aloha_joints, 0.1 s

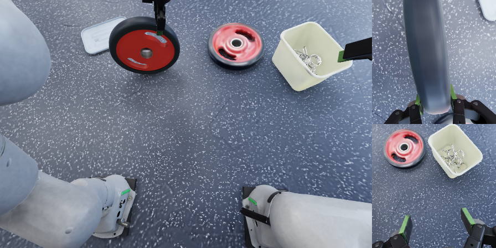R joints -4 -64 -8 -160 -4 127 -6, 350 -371 414, 51 -1 -86, -1 -100 1, 87. L joints -15 22 -4 -93 13 108 -125, 618 146 251, -5 21 -98, 98 22 0, 46. Camera 70 -12 717, 33 5 -94, 7 -100 -3
[-0.264, 0.386, -0.072, -1.617, 0.225, 1.878, -2.181, 0.52, -0.067, -1.116, -0.142, -2.794, -0.066, 2.216, -0.110, 1.00]

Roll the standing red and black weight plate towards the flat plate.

[-0.305, 0.456, -0.078, -1.519, 0.262, 1.800, -2.231, 0.06, -0.067, -1.116, -0.142, -2.794, -0.066, 2.216, -0.110, 1.00]
